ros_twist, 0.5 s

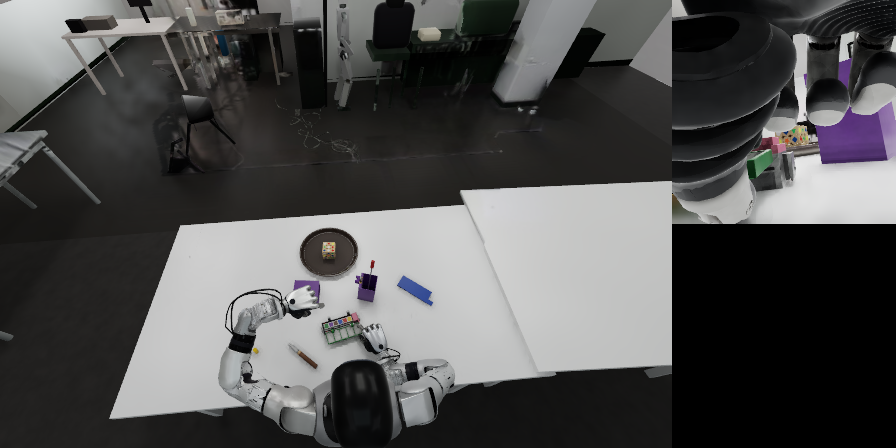R 263 -50 21, 54 46 -70, -74 -14 -66, 27, tips -7 -81 131, -8 -120 131, 4 -79 86, 19 -84 84, 33 -87 74. L 268 105 242, 13 -28 -95, 32 -89 31, 29, tips -12 75 135, -14 118 134, -1 79 85, 14 83 83, 28 83 77. Camera -73 42 1062, 64 -2 -77, -6 -100 -2

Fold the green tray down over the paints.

right_twist: {linear: {x: 0.016, y: 0.004, z: 0.000}, angular: {x: 0.00, y: 0.00, z: 0.00}}
right_gripper: {position: 0.031}
right_thumb: {thumb_x: 0.000, thumb_y: 0.000, thumb_z: 0.000}
right_index: {index_x: 0.000, index_y: 0.000, index_z: 0.000}
right_middle: {middle_x: 0.000, middle_y: 0.000, middle_z: 0.000}
right_ring: {ring_x: 0.000, ring_y: 0.000, ring_z: 0.000}
right_little: {little_x: 0.000, little_y: 0.000, little_z: 0.000}
left_twist: {linear: {x: 0.000, y: 0.000, z: 0.000}, angular: {x: 0.00, y: 0.00, z: 0.00}}
left_gripper: {position: 0.033}
left_thumb: {thumb_x: 0.000, thumb_y: 0.000, thumb_z: 0.000}
left_index: {index_x: 0.000, index_y: 0.000, index_z: 0.000}
left_middle: {middle_x: 0.000, middle_y: 0.000, middle_z: 0.000}
left_ring: {ring_x: 0.000, ring_y: 0.000, ring_z: 0.000}
left_little: {little_x: 0.000, little_y: 0.000, little_z: 0.000}
